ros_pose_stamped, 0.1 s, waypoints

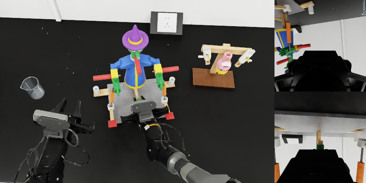R 516 -29 72, 91 19 -36, -21 98 -2, 20. L 445 175 200, 98 -13 -17, 15 98 13, 34. Camera 135 -4 824, 49 -2 -87, -3 -100 1
right_pose: {position: {x: 0.5161, y: -0.0294, z: 0.0723}, orientation: {x: -0.093, y: 0.821, z: 0.053, w: 0.561}}
right_gripper: {position: 0.0195}
left_pose: {position: {x: 0.4452, y: 0.1745, z: 0.1998}, orientation: {x: 0.099, y: 0.757, z: 0.000, w: 0.646}}
left_gripper: {position: 0.0345}

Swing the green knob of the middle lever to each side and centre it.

right_pose: {position: {x: 0.5145, y: -0.0214, z: 0.0721}, orientation: {x: -0.096, y: 0.819, z: 0.046, w: 0.564}}
right_gripper: {position: 0.0182}
left_pose: {position: {x: 0.4456, y: 0.1742, z: 0.2003}, orientation: {x: 0.099, y: 0.758, z: 0.001, w: 0.645}}
left_gripper: {position: 0.0360}
